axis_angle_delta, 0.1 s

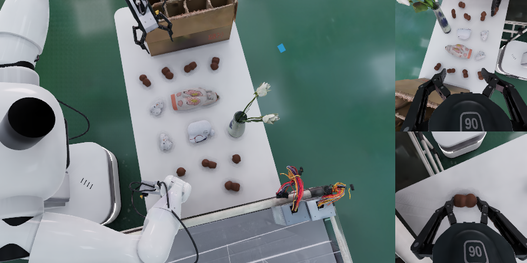R 275 -131 14, -17 6 -98, 31 95 0, 64. L 354 401 287, 26 -47 -84, -94 -32 -12, 98. Camera 404 -215 1333, 4 24 -97, 99 -15 0

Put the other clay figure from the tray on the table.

right rotation: -0.03 -0.96 -0.29 0.1; gripper: 2.8
left rotation: -0.41 0.91 0.04 0.1; gripper: 9.5
